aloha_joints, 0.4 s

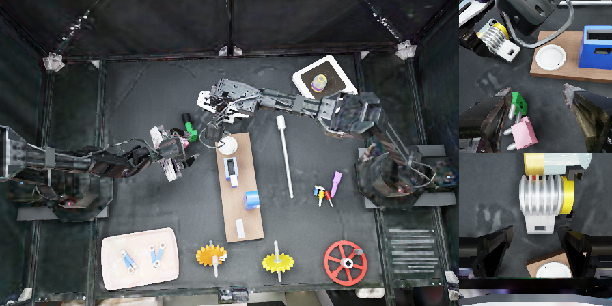R joints -21 41 -26 -6 73 -90, 215 22 47, 9 -1 -100, -29 -96 -1, 55. L joints 6 -8 64 -36 -29 36, 98 126 101, 38 -77 -51, -93 -33 -18, 55. Camera -158 24 1053, 23 -1 -97, -4 -100 0
[0.110, -0.145, 1.125, -0.627, -0.511, 0.625, 1.00, -0.374, 0.710, -0.449, -0.099, 1.282, -1.577, 1.00]

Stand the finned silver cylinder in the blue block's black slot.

[0.110, -0.145, 1.125, -0.627, -0.511, 0.625, 1.00, -0.377, 0.744, -0.418, -0.102, 1.239, -1.572, 1.00]
